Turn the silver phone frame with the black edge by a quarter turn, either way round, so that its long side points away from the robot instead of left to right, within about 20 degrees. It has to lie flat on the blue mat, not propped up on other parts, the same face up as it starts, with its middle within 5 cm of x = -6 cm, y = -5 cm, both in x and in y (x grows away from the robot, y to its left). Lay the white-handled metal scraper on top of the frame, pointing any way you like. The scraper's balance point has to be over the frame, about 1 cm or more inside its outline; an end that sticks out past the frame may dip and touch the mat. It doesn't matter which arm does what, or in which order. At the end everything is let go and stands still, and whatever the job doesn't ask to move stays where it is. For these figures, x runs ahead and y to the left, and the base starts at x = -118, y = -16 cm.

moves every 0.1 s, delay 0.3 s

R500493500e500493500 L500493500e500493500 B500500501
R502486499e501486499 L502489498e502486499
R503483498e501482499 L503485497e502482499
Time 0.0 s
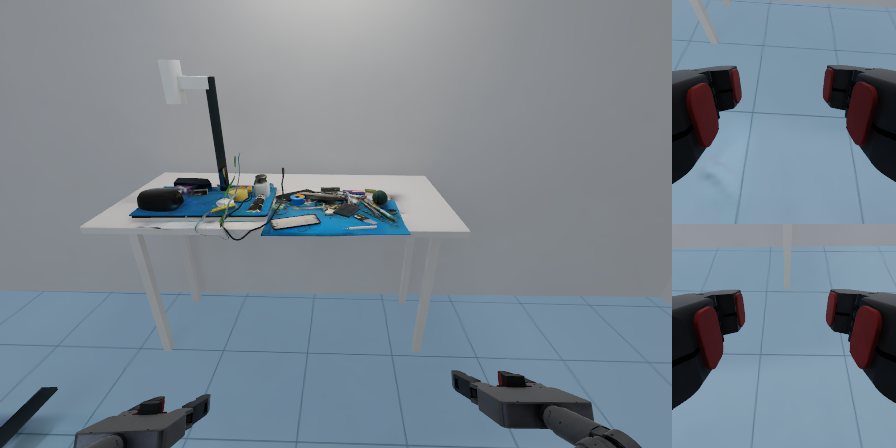C526 R603688401500564577600500500106e615637251 L398713396499567575600500501106e394639244 E500526

R502482499e501482499 L502484498e501482499
R502482500e501482500 L501485498e501482500
R501482500e500482500 L501484499e501482500
R501482499e500482499 L501484499e501482500
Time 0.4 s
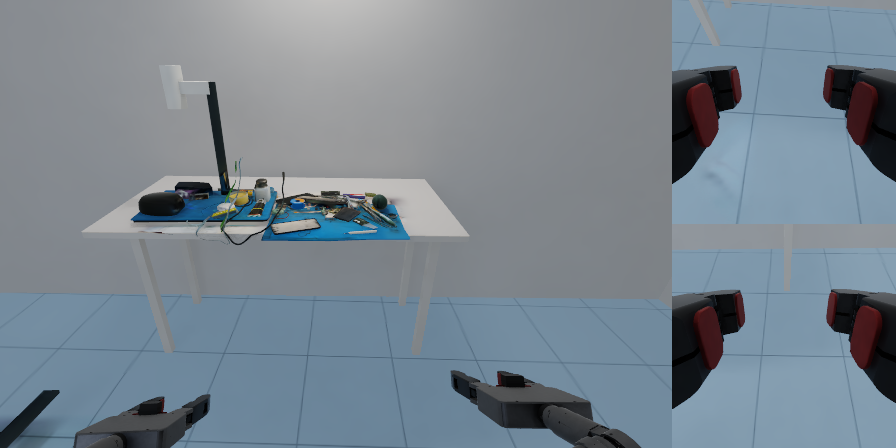C526 R603688401500564576600500500106e614637251 L398713396499567574600500501106e394639244 E500526

R502482499e501482499 L502484498e501483500
R502483499e501482499 L502485498e501483499
R501482500e501482500 L501485498e501482500
R501482500e500482500 L501484499e501482500
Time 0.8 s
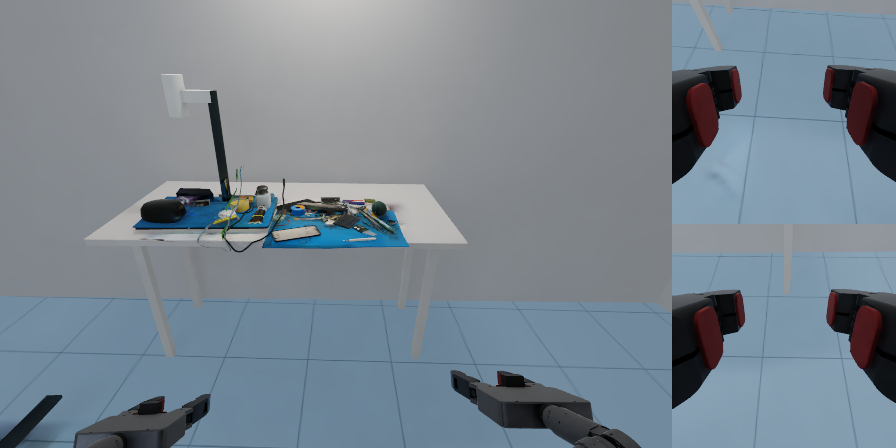C526 R603688401500564576600500500106e614637251 L398712396499567575600500501106e394639244 E500526

R502482500e500482499 L502484499e501482500
R502482499e501482499 L501483499e501482500
R502482499e501482499 L501484498e501482499
R501482499e501482499 L501484498e501483499
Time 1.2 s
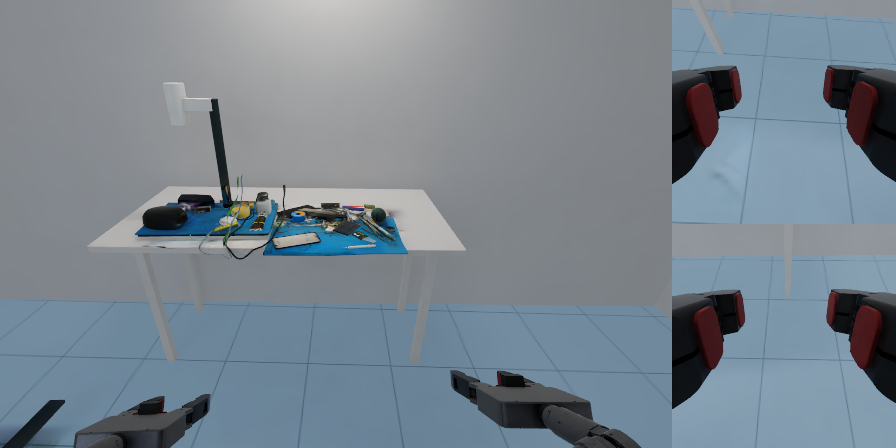C526 R603688401500564577600500500106e614637251 L398713396499567575600500501106e394639244 E500526

R501482500e501482500 L502484498e501483500
R502483500e500482499 L502484498e501482500
R502489499e500488499 L501490499e501488500
R501495499e501495499 L501497499e501495500
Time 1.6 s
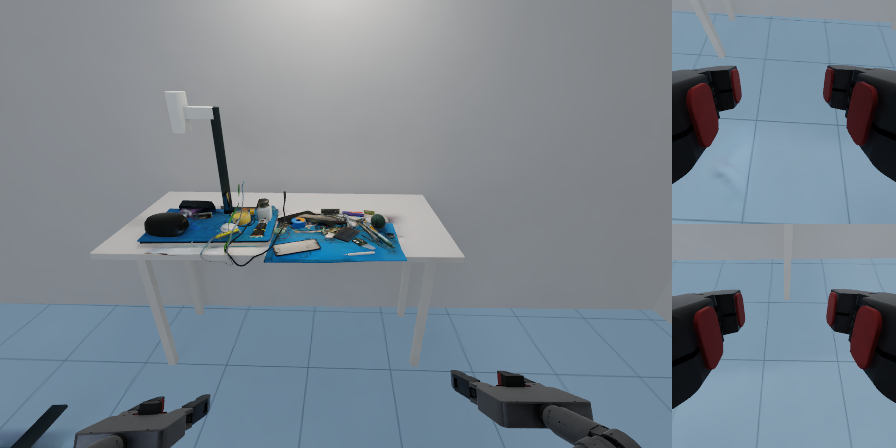C526 R603688401500564577600500500106e614638251 L398713396499567575600500501106e394639244 E500526

Re501499499 L501502498e501499499
Re500499499 L501502498e501499499
Re500499499 L501502498e501499500
Re501499499 Le501499500
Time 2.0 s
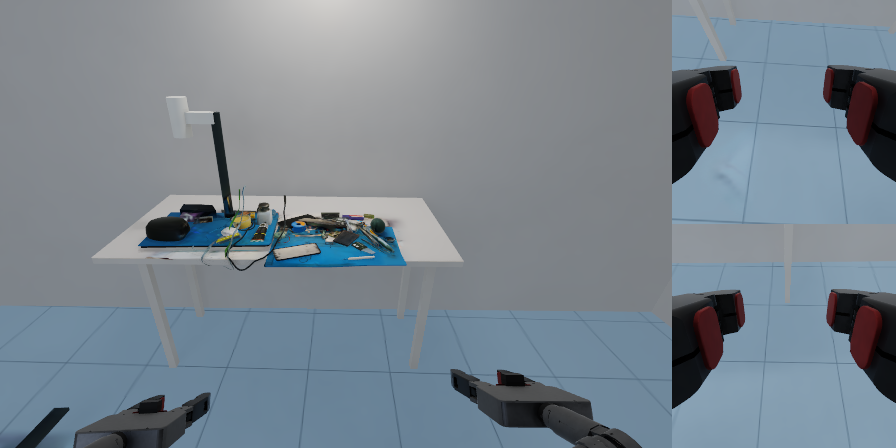C526 R603688401500564577600500500106e614637251 L398712396499566575600500501106e394639244 E500526

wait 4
R500495498502496501500
R500490496503491502500
R500485493504486502500e561484485
R500482492505483503500e576473483
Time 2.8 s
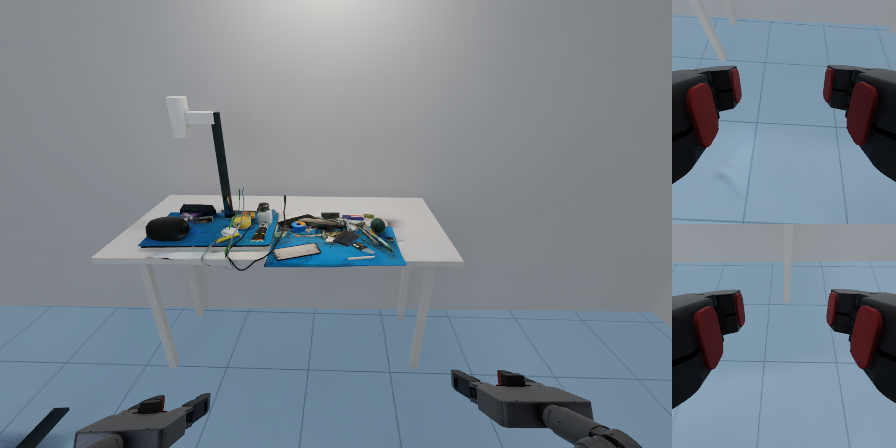C526 R602688400498564577600501502106e620636249 L398712396499566575600500501106e394639244 E500526

R501482490506483503500
R501481490506483503500
R500481490505482503500e589417506
R504480491506483503500e578397523
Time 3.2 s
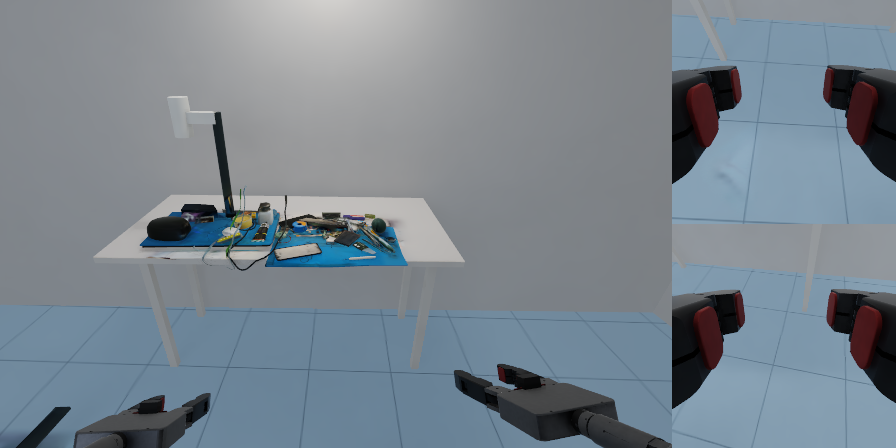C526 R602681398481558579598504521106e640628245 L398712396499566575600500501106e394639244 E500526

R507480492506484503500
R507480491506483503500
R511475494507483504500e511446534
R510472491507480504500e503471526
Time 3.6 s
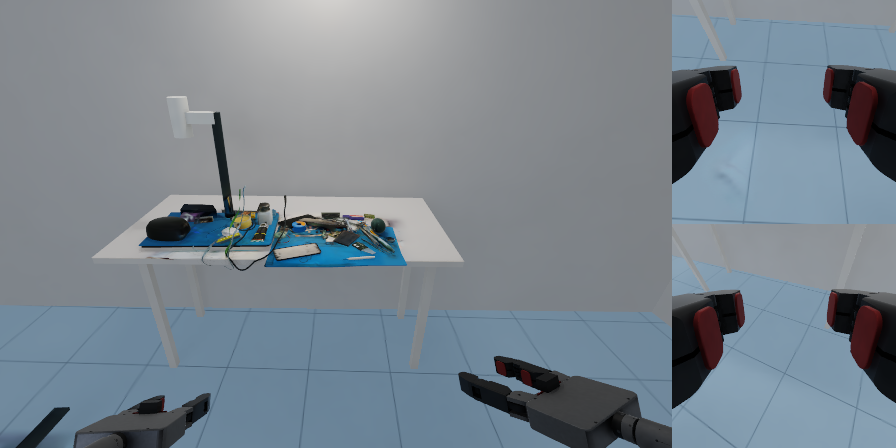C526 R600674393455550574587505549106e671595251 L398712396499566575600500501106e394639244 E500526

R504474488506479504500
R496478488506480503500
R494480489506481504500
R495479490506482504500
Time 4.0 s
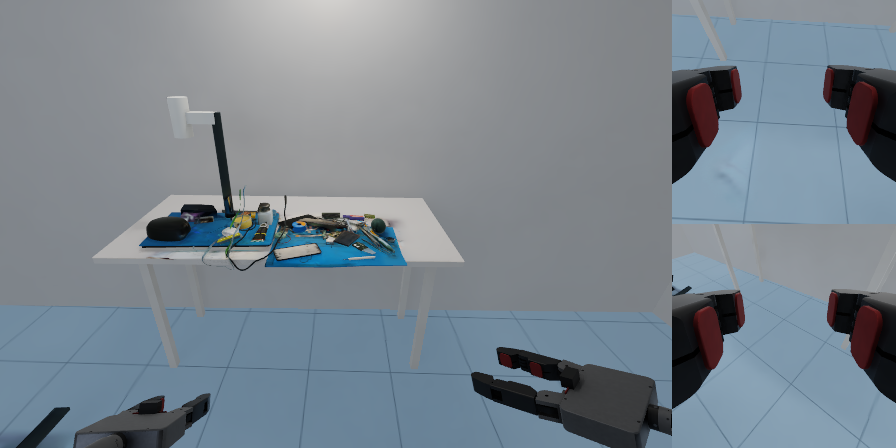C526 R603666391438542567575505566106e675580263 L398712396499566575600500501106e394639244 E500526

R496474488505486503500e480518527
R492467485504488503500e488510515
R495459481502494501500
R495453477
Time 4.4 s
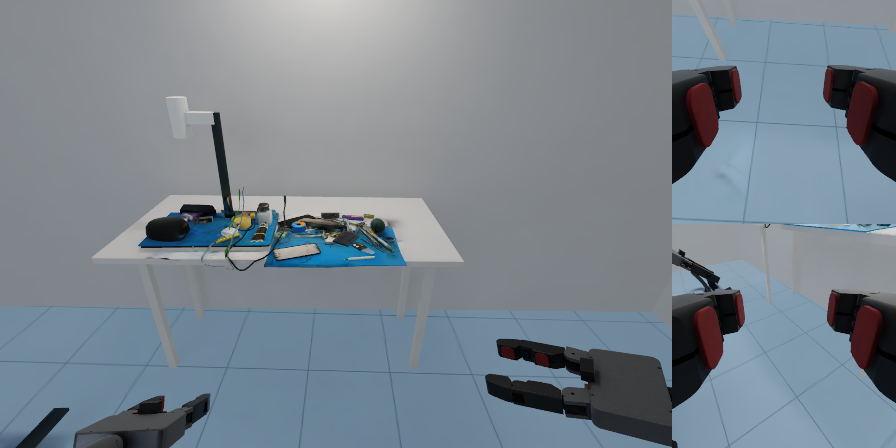C526 R603657387421533552555501584106e669583275 L398712396499566575600500501106e394639244 E500526

R501455481
R503466487e513489470
R501483493e505499484
R500498496
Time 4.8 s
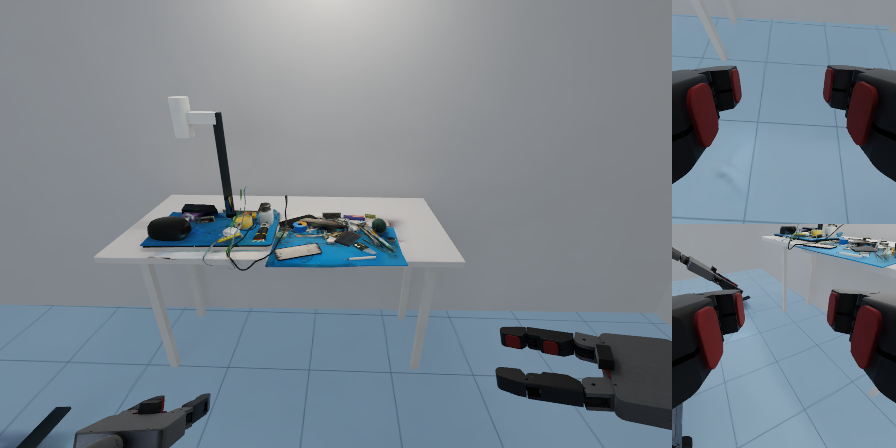C526 R600640379416530546548500588106e673578270 L398712396499566575600500501106e394639244 E500526

R500502499
hold
hold
hold
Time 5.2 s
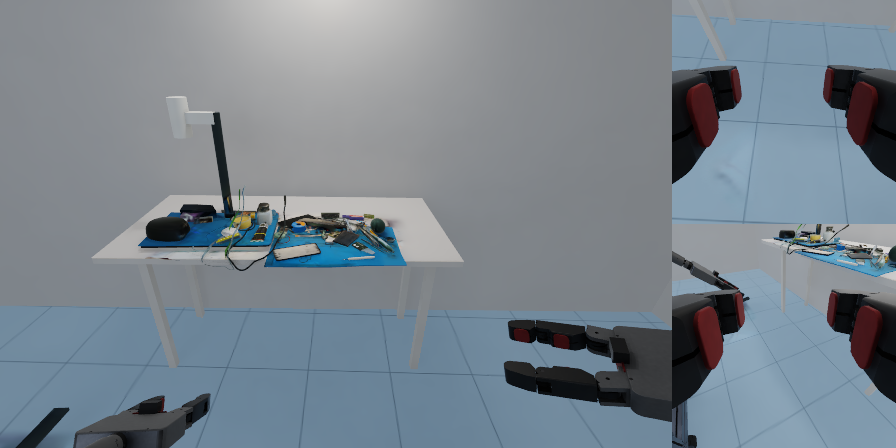C526 R600634376417531546548500588106e676576264 L398712396499566575600500501106e394639244 E500526

B504498505
B509497510
B514495514
B517493517
B518492519
B519492519
B519492520
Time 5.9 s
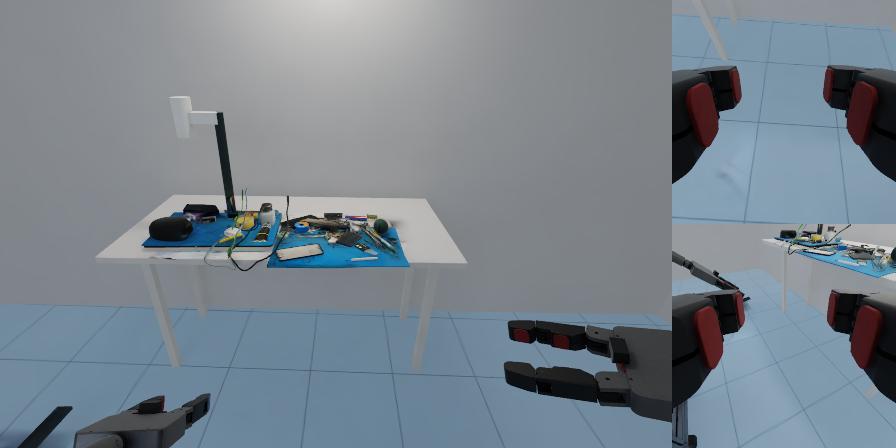C526 R600634376417531546548500588106e676576263 L398712396499566575600500501106e394639244 E500526

B519492520
B519492519
B519492520
B519492519
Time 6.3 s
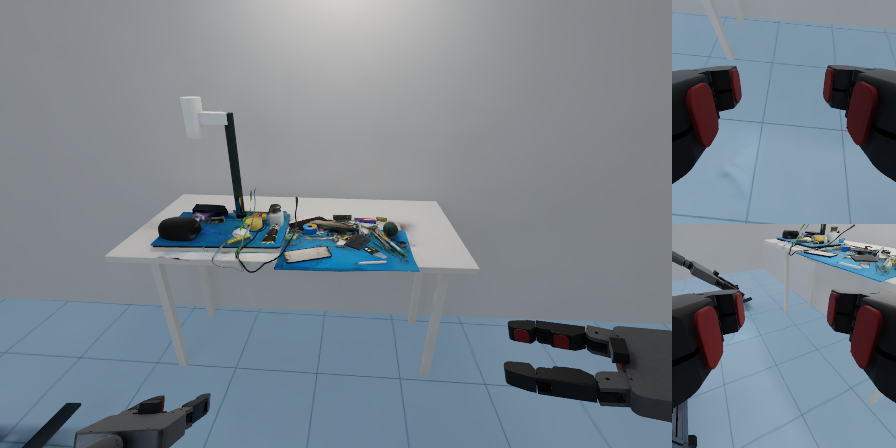C526 R600634376417531546548500588106e676576263 L398712396499566575600500501106e394639244 E500526

B519492519
B519492520
B519492520
B519492520
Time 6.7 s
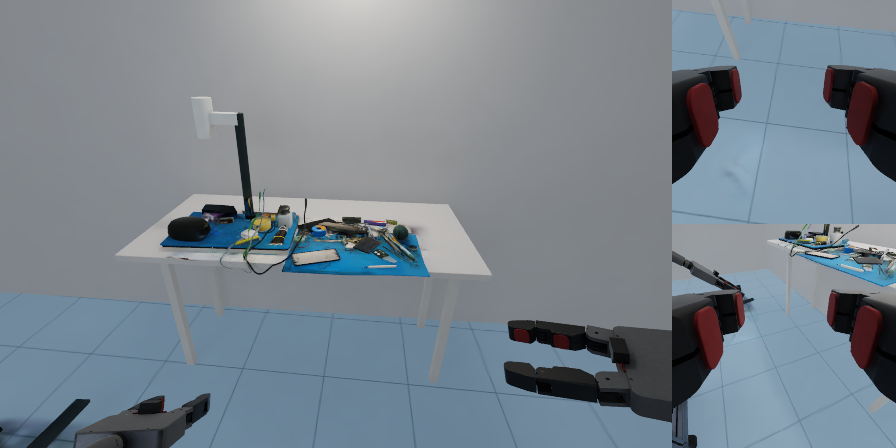C526 R600634376417531546548500588106e676576263 L398712396499566575600500501106e394639244 E500526

B519492520
B518492519
B518492519
B518492519
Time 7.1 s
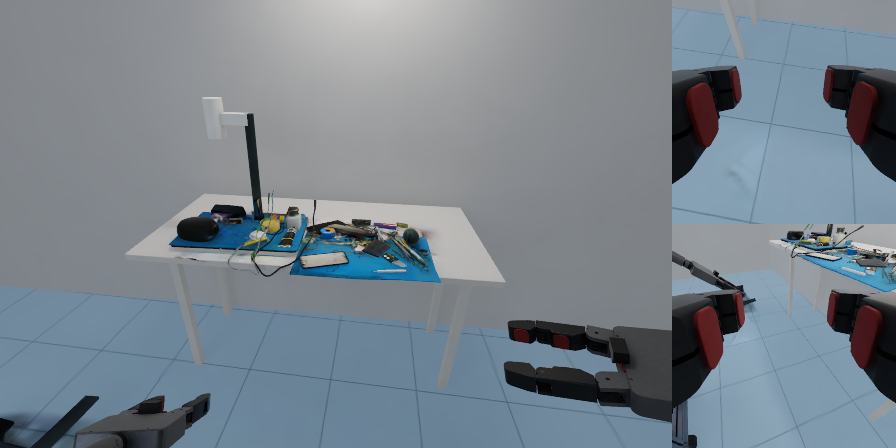C526 R600634376417531546548500588106e676576263 L398712396499566575600500501106e394639244 E500526

B519492520
B519491520
B519491519
B519491520
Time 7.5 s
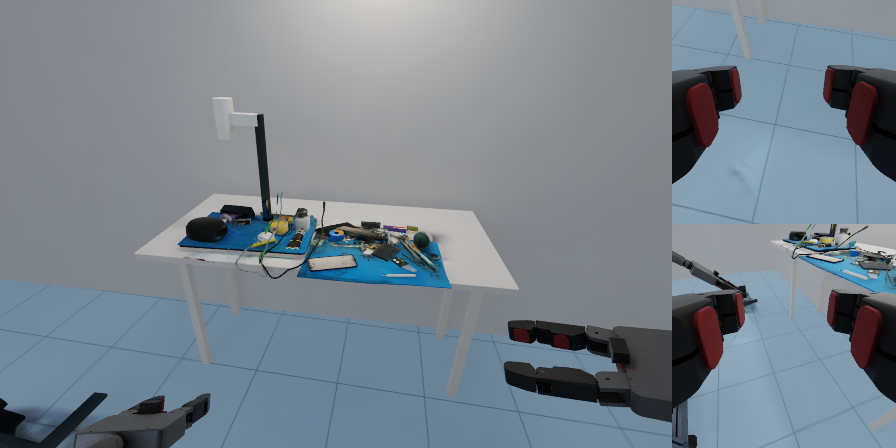C526 R600634376417531546548500588106e676576263 L398712396499566575600500501106e394639244 E500526

B519492519
B519492520
B519492520
B518492520
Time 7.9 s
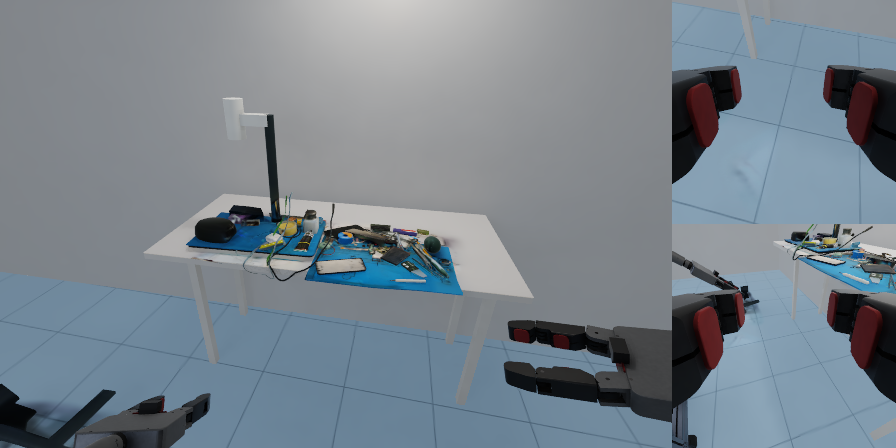C526 R600634376417531546548500588106e676576263 L398712396499566575600500501106e394639244 E500526

B518492520
B518492519
B518492519
B519492519
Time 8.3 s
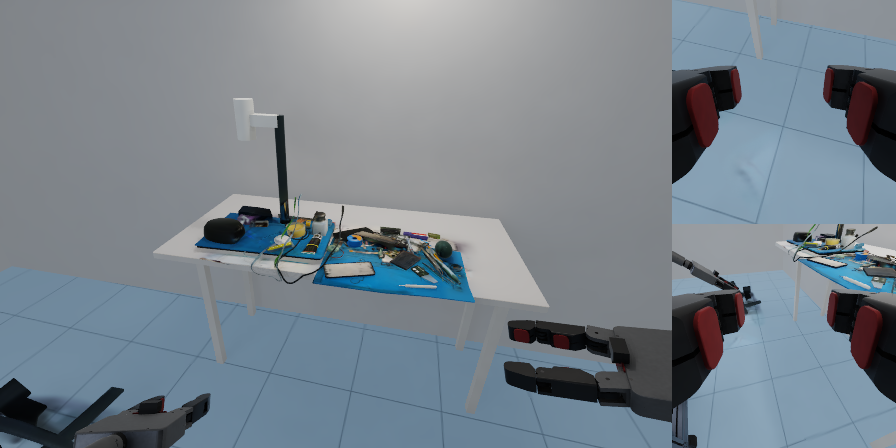C526 R600634376417531546548500588106e676576263 L398712396499566575600500501106e394639244 E500526

B519492519
B519491520
B519491520
B518491520
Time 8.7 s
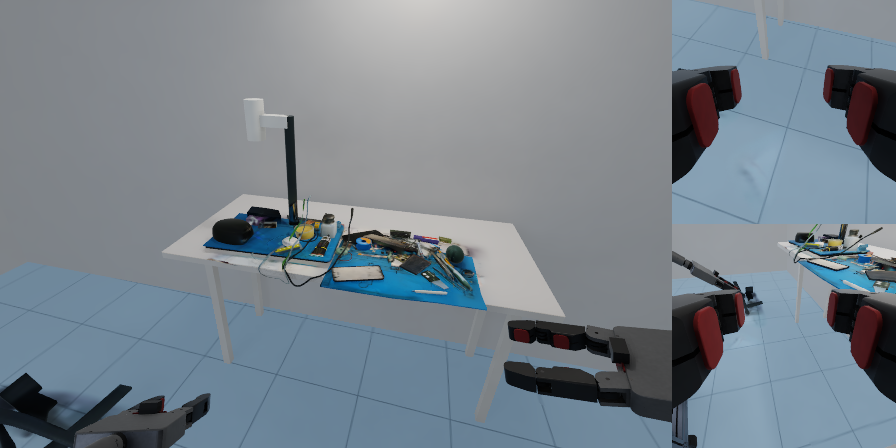C526 R600634376417531546548500588106e676576263 L398712396499566575600500501106e394639244 E500526

B518492519
B518492519
B518492519
B519492520
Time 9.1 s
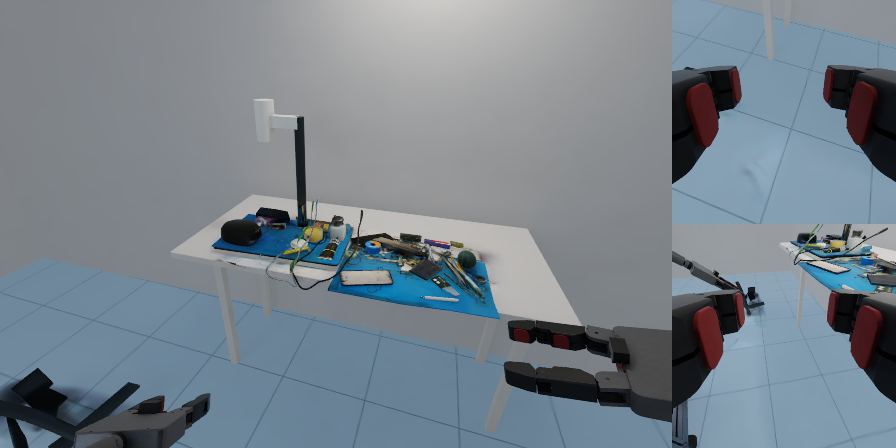C526 R600634376417531546548500588106e676576263 L398712396499566575600500501106e394639244 E500526

B519492520
B519492520
B518492520
B518491519
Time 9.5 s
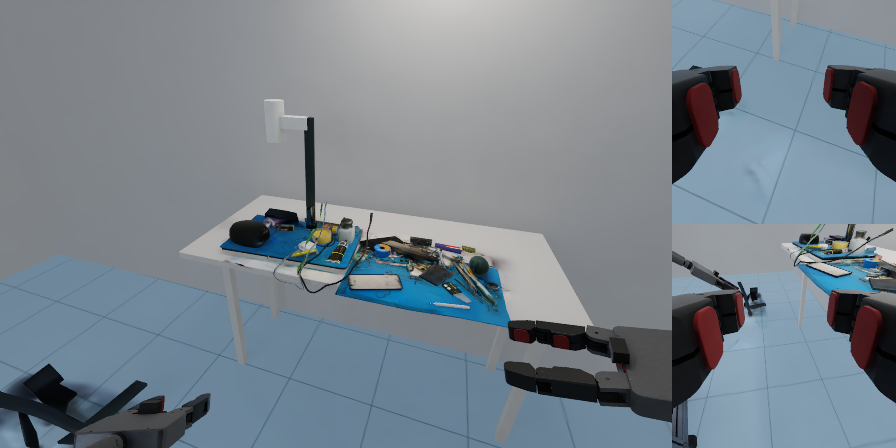C526 R600634376417531546548500588106e676576263 L398712396499566575600500501106e394639244 E500526

B518491519
B518491519
B519492519
B519492520
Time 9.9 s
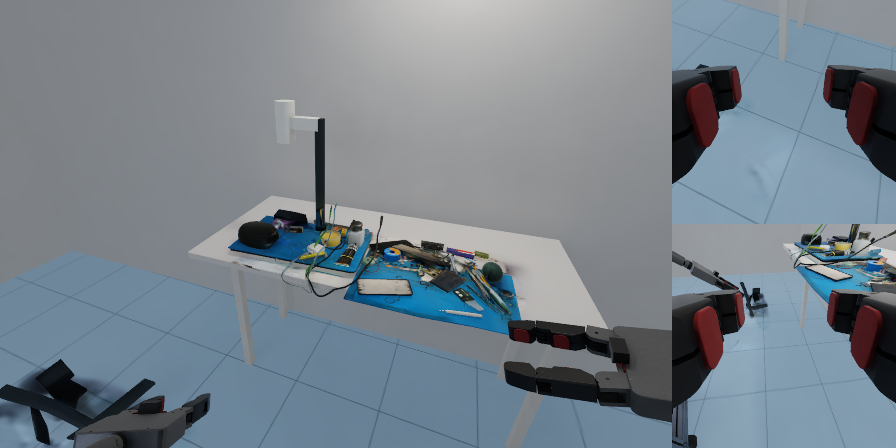C526 R600634376417531546548500588106e676576263 L398712396499566575600500501106e394639244 E500526

B519492520
B518492520
B518492520
B518492520
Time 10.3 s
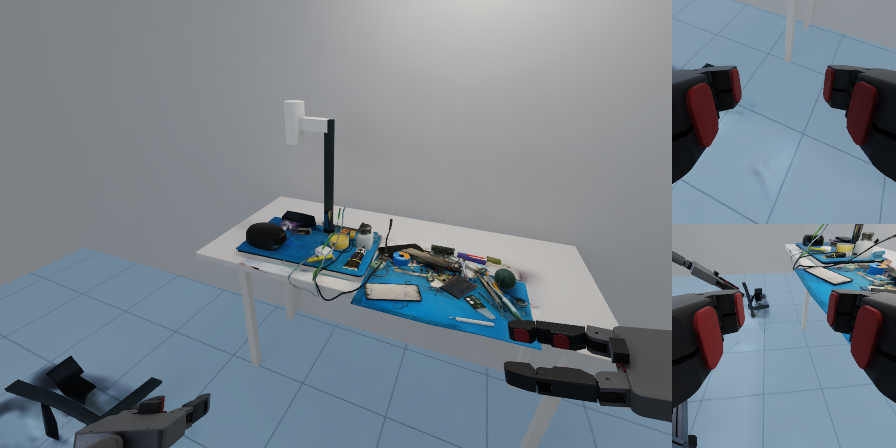C526 R600634376417531546548500588106e676576263 L398712396499566575600500501106e394639244 E500526

B518493519
B519493519
B519493519
B519493519
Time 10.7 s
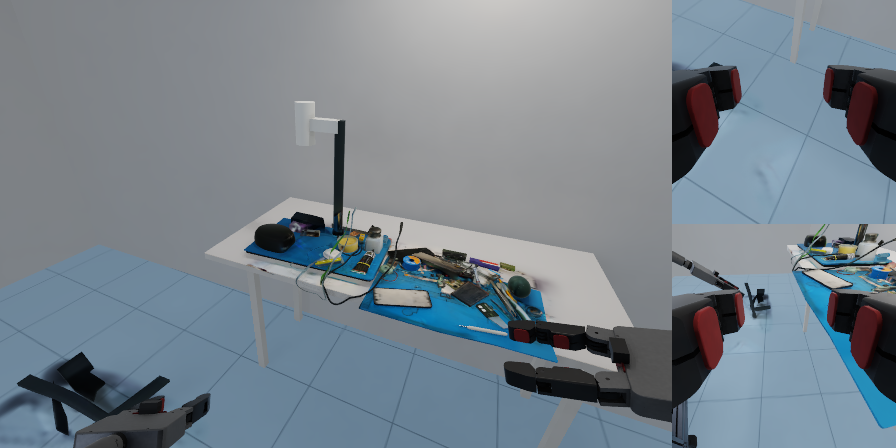C526 R600634376417531546548500588106e676576263 L398712396499566575600500501106e394639244 E500526

B519493520
B519494520
B519494520
B520494520
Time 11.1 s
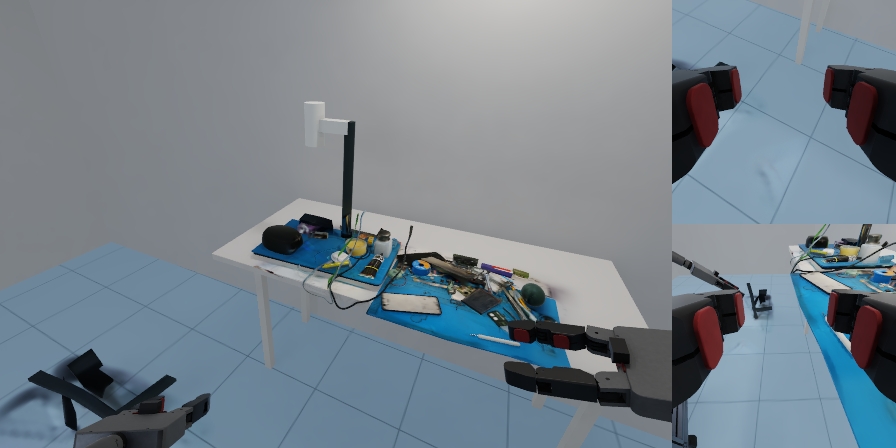C526 R600634376417531546548500588106e676576263 L398712396499566575600500501106e394639244 E500526

B520494519
B520494519
B520495519
B520495519
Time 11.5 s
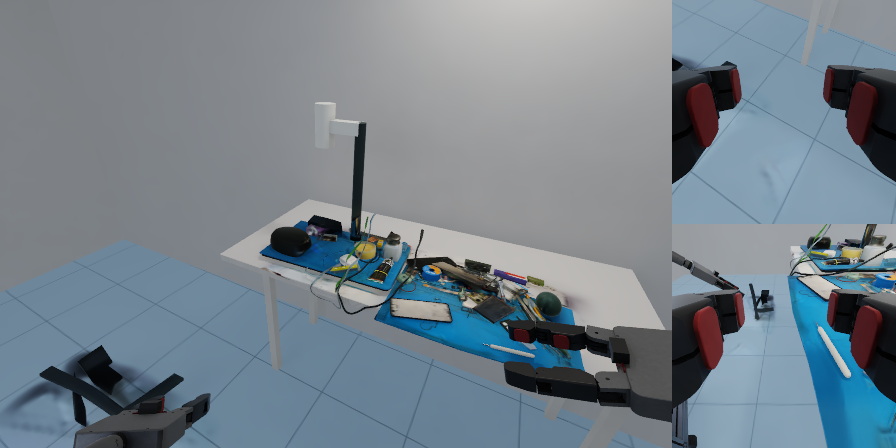C526 R600634376417531546548500588106e676576263 L398712396499566575600500501106e394639244 E500526

B519495520
B519494520
B519494520
B519494520
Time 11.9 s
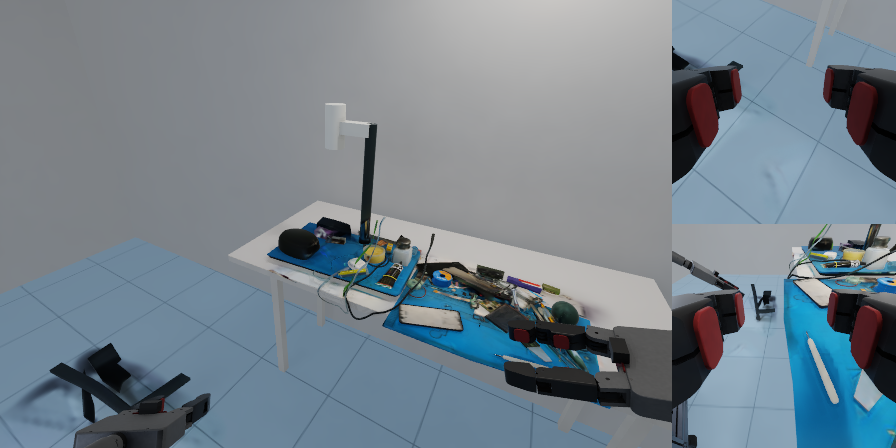C526 R600634376417531546548500588106e676576263 L398712396499566575600500501106e394639244 E500526

B520494519
B520494519
B520494519
B520494519
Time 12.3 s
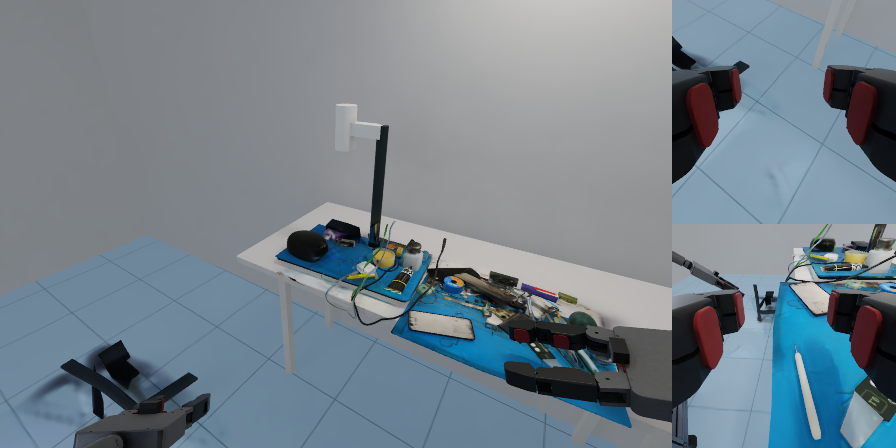C526 R600634376417531546548500588106e676576263 L398712396499566575600500501106e394639244 E500526

B520494520
B520494520
B520494520
B519494520
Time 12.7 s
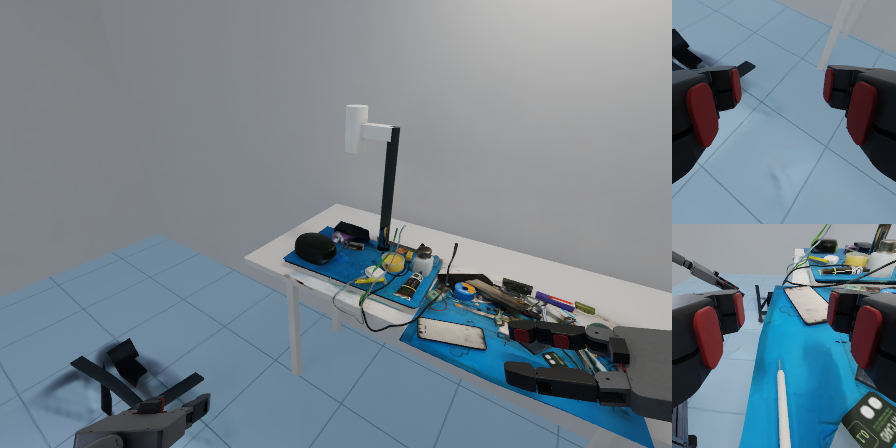C526 R600634376417531546548500588106e676576263 L398712396499566575600500501106e394639244 E500526

B519494519
B519494519
B519494519
B520494520
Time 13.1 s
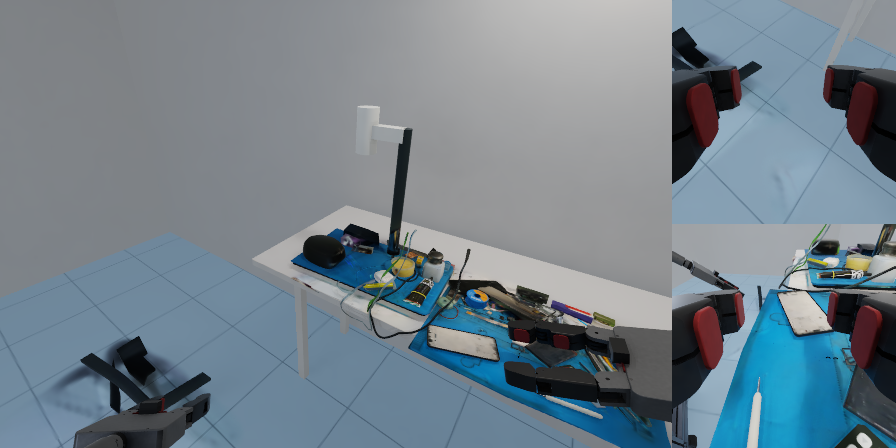C526 R600634376417531546548500588106e676576263 L398712396499566575600500501106e394639244 E500526

B520494520
B515496515
B511498510
B506499506
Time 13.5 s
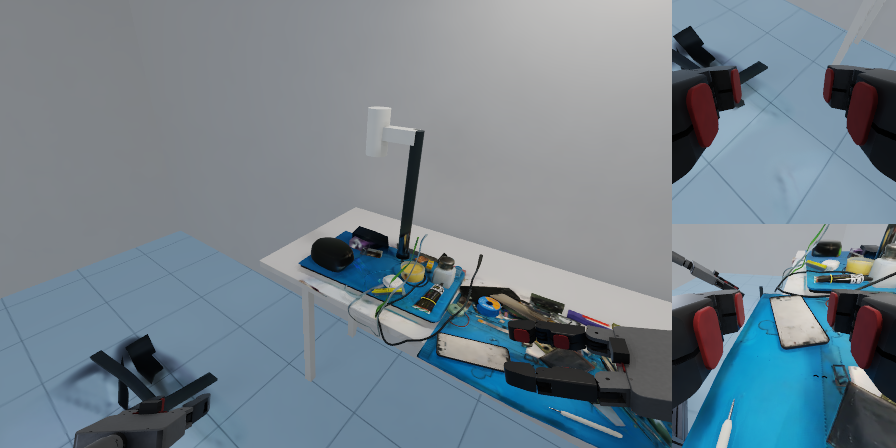C526 R600634376417531546548500588106e676576263 L398712396499566575600500501106e394639244 E500526

hold
hold
hold
hold
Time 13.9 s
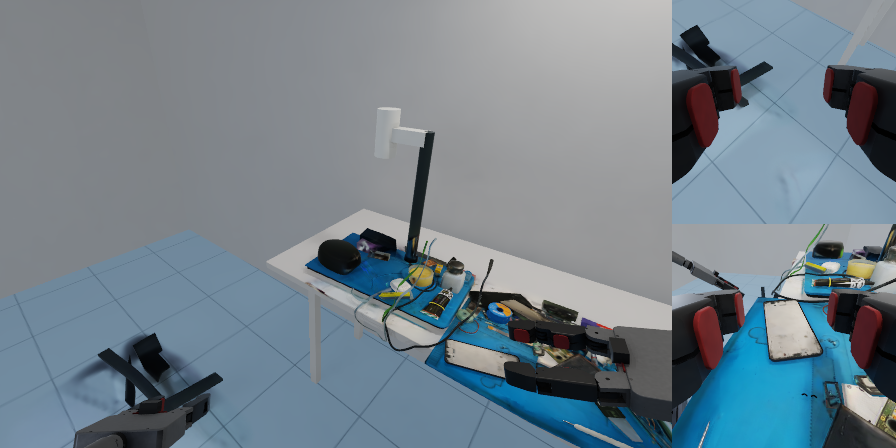C526 R600634376417531546548500588106e676576263 L398712396499566575600500501106e394639244 E500526

R495502503
R489504507
R481508512
R474511515499499500500
R478512513e491516513
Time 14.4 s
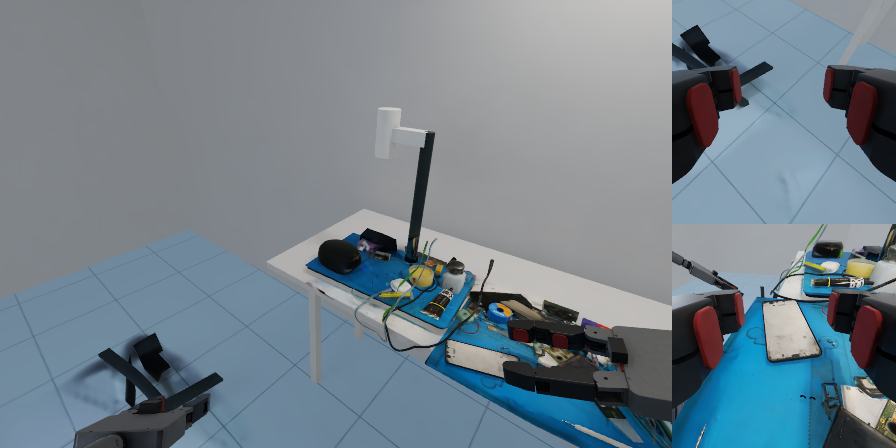C526 R599635377417531546549500587106e676576264 L398712396499566575600500501106e394639244 E500526

R484511509e492517509
R491512503
R496509501
R499504501
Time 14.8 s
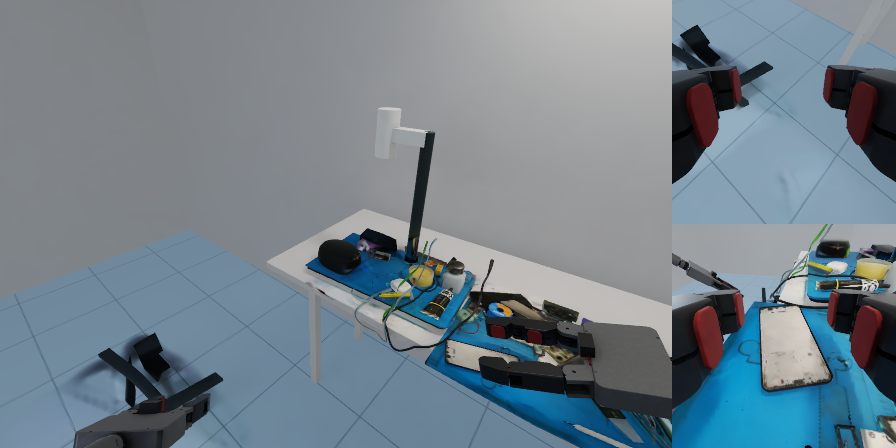C526 R589639383416531545548500588106e673580268 L398712396499566575600500501106e394639244 E500526

hold
hold
hold
hold
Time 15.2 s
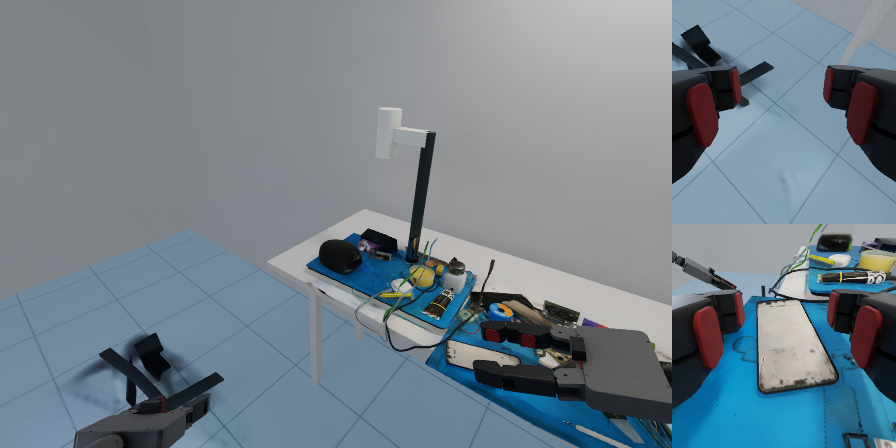C526 R589641383416531545548500588106e672582270 L398712396499566575600500501106e394639244 E500526

R500501499
R500503499
R500504500
R500504500
R501504499501500501500
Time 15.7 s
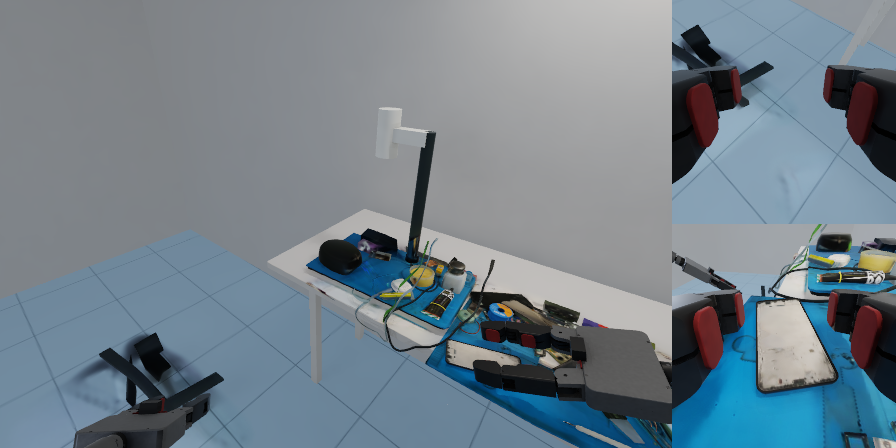C526 R589642383416531545548500588106e672583270 L398712396499566575600500501106e394639244 E500526

R501504499
R500503499
R500502500
R500503500
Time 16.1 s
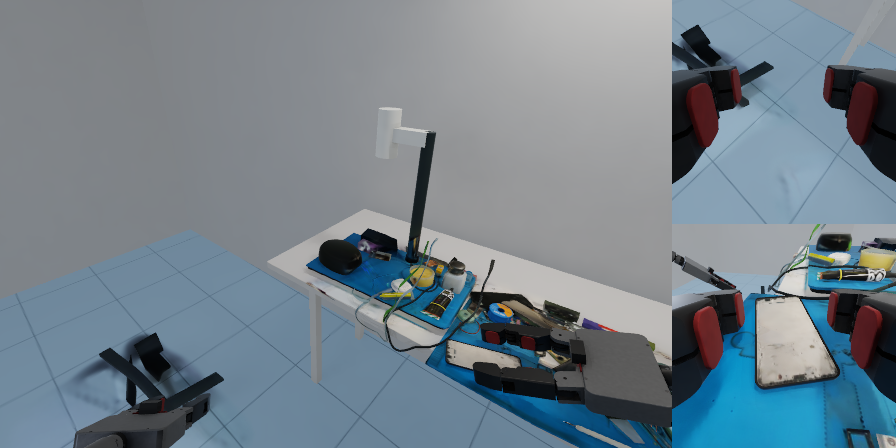C526 R589643383416530546548500588106e671584270 L398712396499566575600500501106e394639244 E500526

R500503500
R500502500
R500502500
R500502500
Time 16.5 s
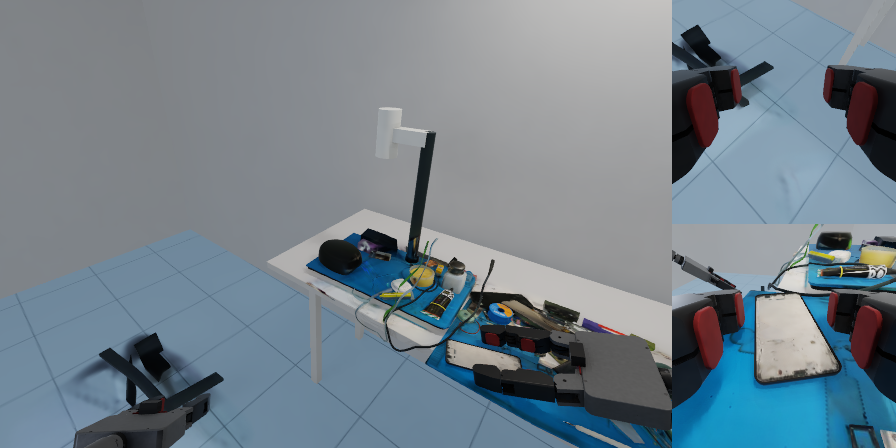C526 R589645383416530546548500588106e671585270 L398712396499566575600500501106e394639244 E500526

R500502500
R500503499
R500503500
R500500500
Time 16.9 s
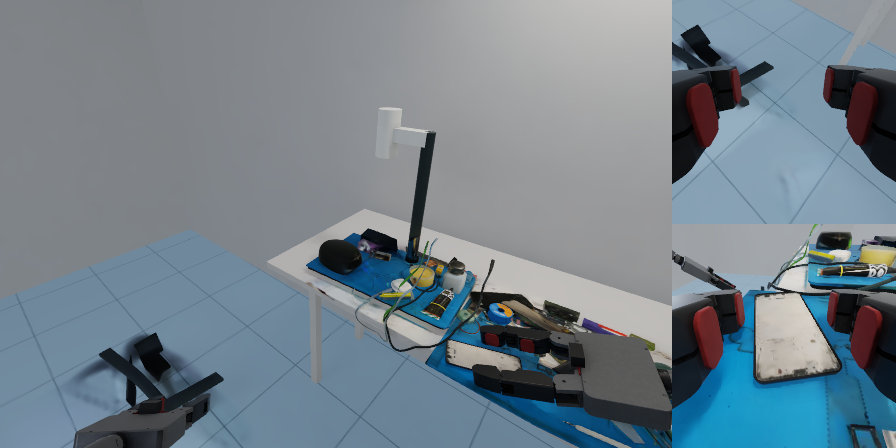C526 R589645383416530546548500588106e671585270 L398712396499566575600500501106e394639244 E500526

R500500500
R501500500
hold
R499500500500500500480
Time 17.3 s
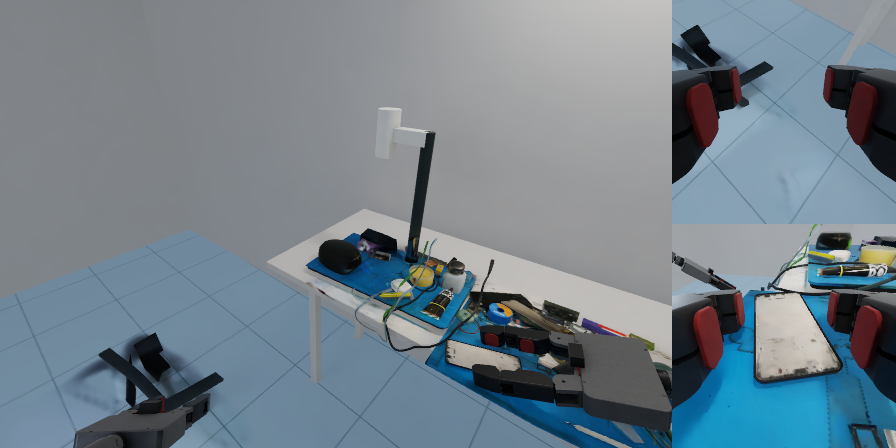C526 R589645383416529546548500588106e670585271 L398712396499566575600500501106e394639244 E500526

R498501500500500500480
R497501502500500500474
R495501503500500500485
R496501503500500500494
R497500502500500500510
R499497501500500500512
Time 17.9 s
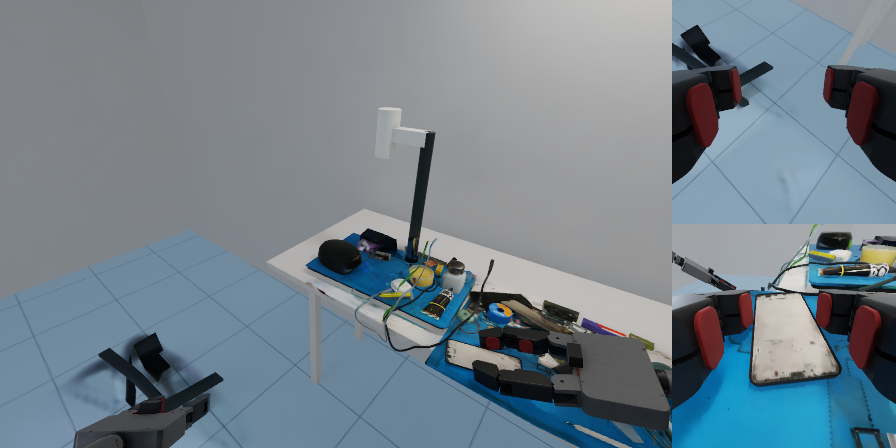C526 R588645383416529545548501588067e670585271 L398712396499566575600500501106e394639244 E500526

R500494500
R500491500
R500489500500500500512
R501493500500500500507
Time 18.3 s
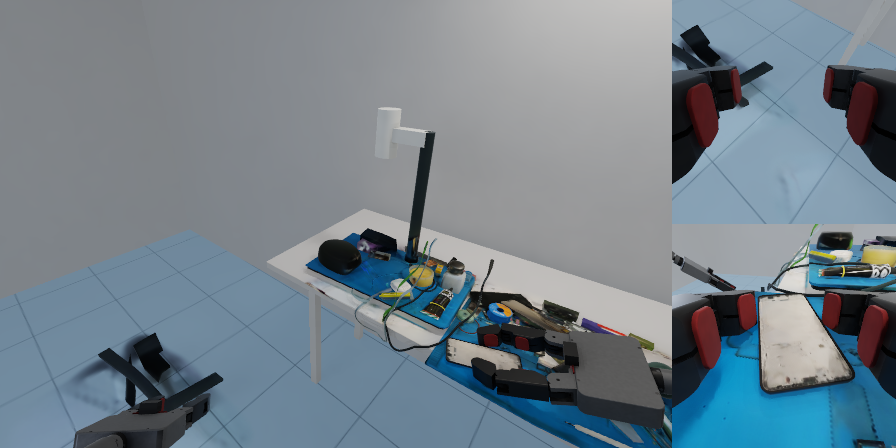C526 R587645384416530545548500588060e670585272 L398712396499566575600500501106e394639244 E500526

R501498500500501500506
R500500500500501500509
R500500500500500500514
R500500500500500500507
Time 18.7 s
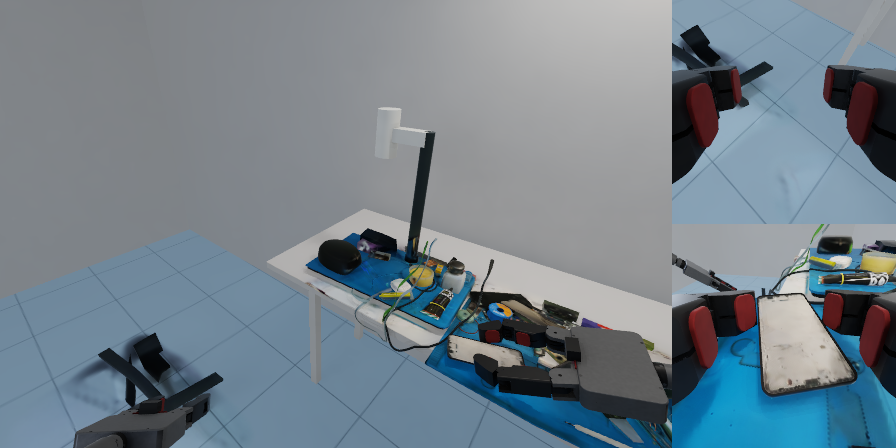C526 R587642384416530546548500588055e671584271 L398712396499566575600500501106e394639244 E500526

R500500500500500500508
R500500500500500500512
R500499500500500500507
R500500500500500500509
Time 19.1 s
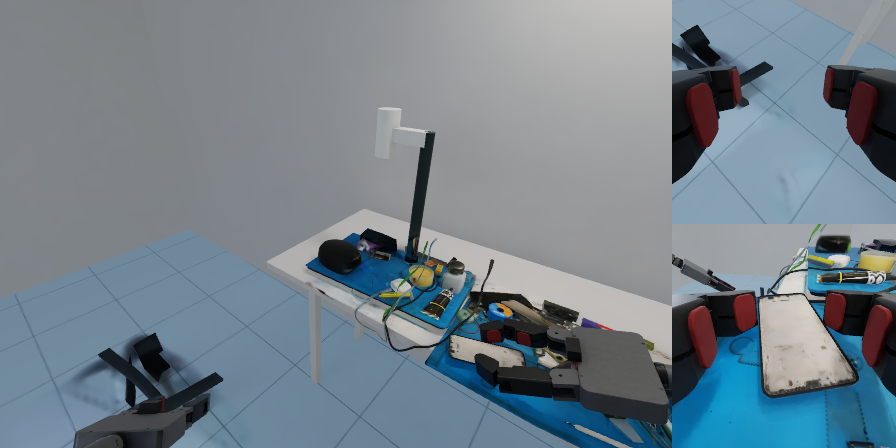C526 R587642384416530546548500588057e671584270 L398712396499566575600500501106e394639244 E500526

R500500500500500500511
R500500500500500500510
R500500500500500500510
R500500500500500500511
